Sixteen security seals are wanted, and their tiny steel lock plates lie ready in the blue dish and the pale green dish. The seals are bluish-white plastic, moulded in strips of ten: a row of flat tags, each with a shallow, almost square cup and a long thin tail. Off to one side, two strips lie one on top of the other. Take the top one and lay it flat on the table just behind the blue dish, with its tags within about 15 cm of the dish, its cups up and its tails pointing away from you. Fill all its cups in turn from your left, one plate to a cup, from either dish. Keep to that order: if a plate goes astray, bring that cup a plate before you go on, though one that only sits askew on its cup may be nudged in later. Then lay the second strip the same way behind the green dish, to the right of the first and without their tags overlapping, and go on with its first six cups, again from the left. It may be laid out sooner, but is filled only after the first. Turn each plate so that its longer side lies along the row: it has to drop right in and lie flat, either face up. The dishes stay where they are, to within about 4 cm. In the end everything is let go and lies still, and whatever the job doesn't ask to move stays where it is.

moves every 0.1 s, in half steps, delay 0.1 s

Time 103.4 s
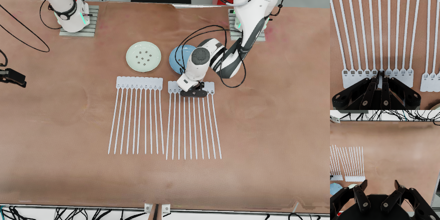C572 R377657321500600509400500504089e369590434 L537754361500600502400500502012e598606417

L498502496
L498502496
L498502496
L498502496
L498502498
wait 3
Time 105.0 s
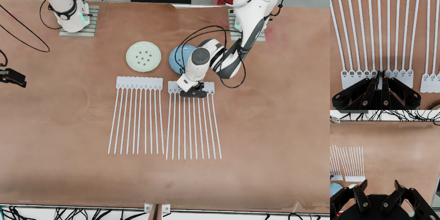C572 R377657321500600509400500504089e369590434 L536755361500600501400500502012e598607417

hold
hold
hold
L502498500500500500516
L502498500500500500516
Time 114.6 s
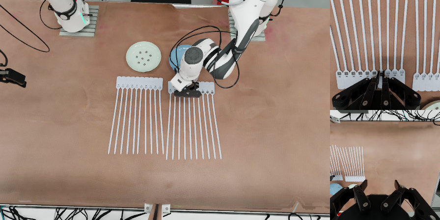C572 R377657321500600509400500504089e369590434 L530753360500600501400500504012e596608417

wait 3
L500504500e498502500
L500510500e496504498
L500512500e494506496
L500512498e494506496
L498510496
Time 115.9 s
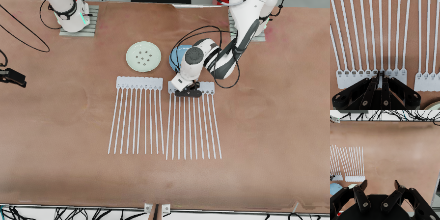C572 R377657321500600509400500504089e369590434 L531754361500600502400500503012e596608417

L494508498
L496506500
L496504500
hold
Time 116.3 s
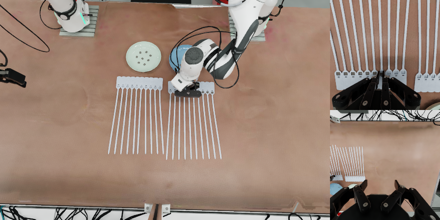C572 R377657321500600509400500504089e369590434 L530754361500600501400500504012e595608417

hold
hold
hold
hold
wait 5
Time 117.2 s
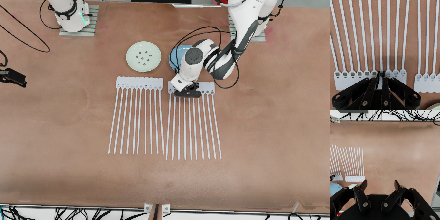C572 R377657321500600509400500504089e369590434 L530754361500600501400500503012e595609417

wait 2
L500502500500500498516
L500502500500500498516
L502500500500500498515
hold
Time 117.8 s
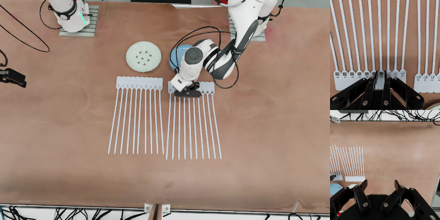C572 R377657321500600509400500504089e369590434 L530754361500600501400500503026e595609417

L504488502
L502476504
L498454536500512500500
L497432570500524500500
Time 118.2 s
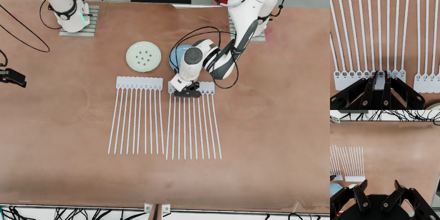C572 R377657321500600509400500504089e369590434 L529754360500600501400500503028e595608417

L495434618498544502500
L502446656496560502500
L510464676494566502500
L512478678492568504500
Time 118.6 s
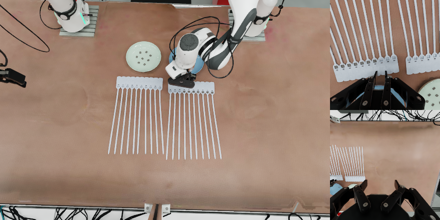C572 R377657321500600509400500504089e369590434 L525748375499600501402499522028e596603423

L515498648492556504500
L517512618494546504500
L519520574496532504500
L518524546496522504500
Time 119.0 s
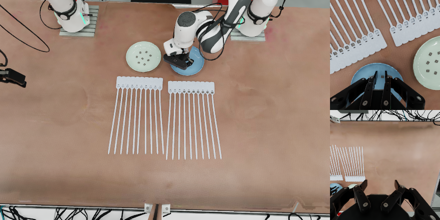C572 R377657321500600509400500504089e369590434 L524749397499600499411499546028e596598431

L516522524498514504500
L512520514498508504500
L510518510498506504500
L508516508498506502500
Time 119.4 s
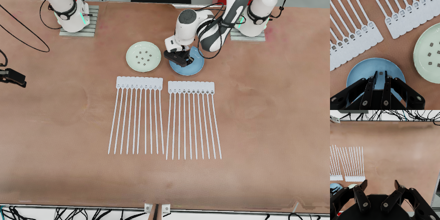C572 R377657321500600509400500504089e369590434 L525752401498600499414499551028e595599431

L506512508
L506508508
L504506506
L504504504
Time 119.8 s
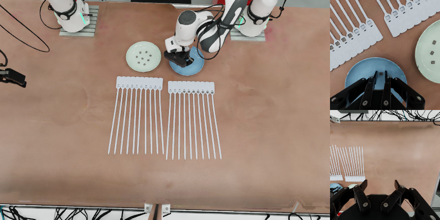C572 R377657321500600509400500504089e369590434 L525754401499600498415500553028e594599431

L504504504
L504506504
L502506504
L504506506
L504506506
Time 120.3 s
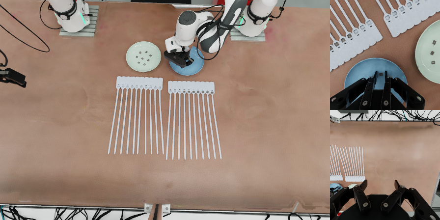C572 R377657321500600509400500504089e369590434 L525754401498600498415500553028e594600431

L506506506
L506504504
L506504504
L506504506
L506504506
L506504506
L506504506
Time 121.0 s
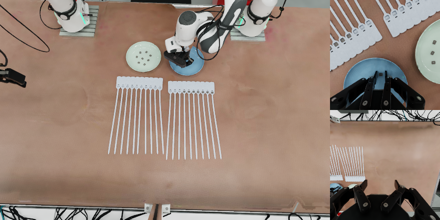C572 R377657321500600509400500504089e369590434 L525755401498600498415499553028e594600431

L506504506
L508504506
L508504506
L508504506500500500484
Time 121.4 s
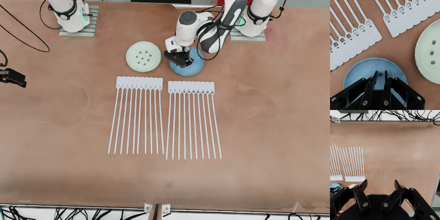C572 R377657321500600509400500504089e369590434 L525755401497600498415499553028e594600431

L508504506500500500484
L508504506500500500485
L514506506
L516504506
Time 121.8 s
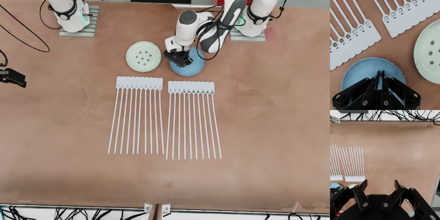C572 R377657321500600509400500504089e369590434 L524755401497600497416499553012e594600431

L516502508
L516490508
L516478508
L516452480502492498500
L514428452502484498500
L509428404504464498500
L501438366506450496500
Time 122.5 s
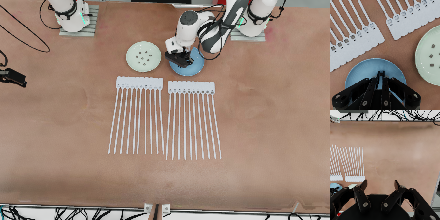C572 R377657321500600509400500504089e369590434 L525752398497600497413499548012e595599431

L494458346508440496500
L488476340510434496500
L481502362510444498500
L475522386510454498500
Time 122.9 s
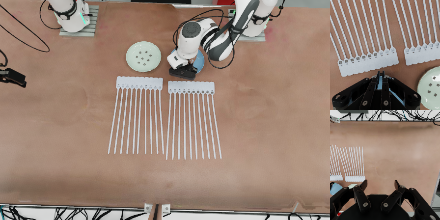C572 R377657321500600509400500504089e369590434 L527745375500600496402500521012e598600427

L471536422510468500500
L473540448510480500500
L476532470510488502500
L480522484508494502500
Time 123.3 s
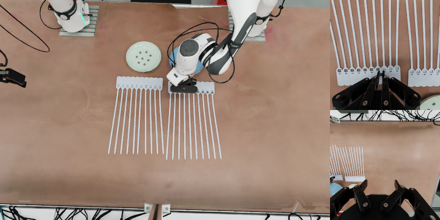C572 R377657321500600509400500504089e369590434 L526750362501600498400501506012e594607420

L482510492508496502500
L484502494506496502500
L486494496506496502500
L488490496506498502500
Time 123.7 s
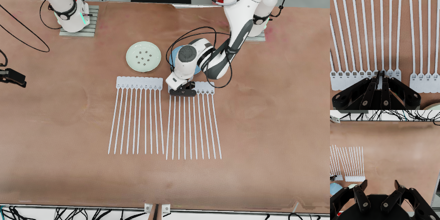C572 R377657321500600509400500504089e369590434 L525754361501600499400501505012e592610417

L488488498506498502500
L488488498506498502500
L488490498506498502500
L488490500506498502500
L490490500
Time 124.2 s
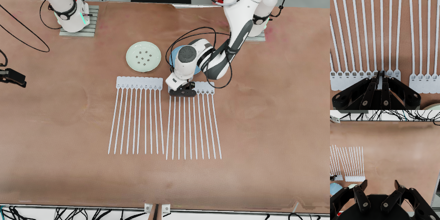C572 R377657321500600509400500504089e369590434 L525754360501600499400501504012e592610417

L492494502
L494498502
hold
hold
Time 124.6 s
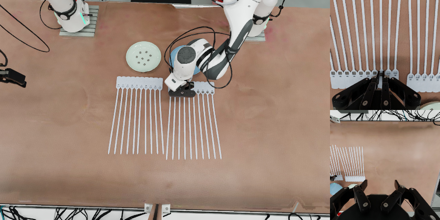C572 R377657321500600509400500504089e369590434 L524753360501600501400500503012e592610417

hold
hold
hold
hold
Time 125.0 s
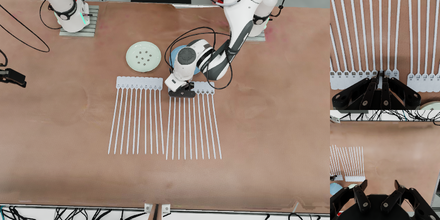C572 R377657321500600509400500504089e369590434 L524753360500600502400500504012e593611416

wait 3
L502502500e500500500
L502508500e498502498
L502512500e498504498
L502510500e498504498
L502510498
L500506498
L500504496
L500504496
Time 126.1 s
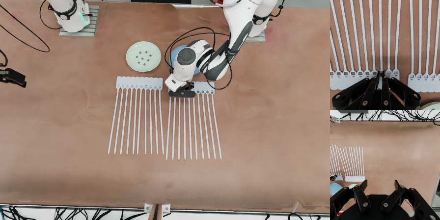C572 R377657321500600509400500504089e369590434 L524754361501600502400500504012e592611416

L500504496
L500504496
L500504496
L500502496
L500502496
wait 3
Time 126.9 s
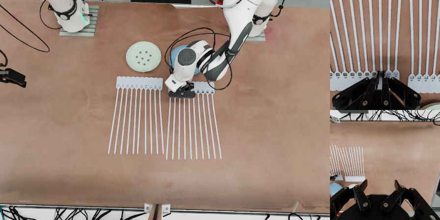C572 R377657321500600509400500504089e369590434 L524755360500600502400500503012e592611416

hold
hold
R508504508500500500460 L500500500500500500516
R516508518500500500460 L500498500500500500516
R546520548500500500460 L500498500500500500515
